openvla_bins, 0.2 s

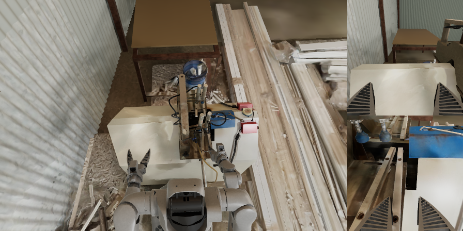R 281 221 1443, -7 -26 96, 99 -10 4, 51. L -211 220 1267, -1 -62 78, 100 -3 -2, 117. Camera 1326, -2 -49 -87

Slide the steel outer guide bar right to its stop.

131 128 129 128 128 128 107 128 128 128 128 128 128 249
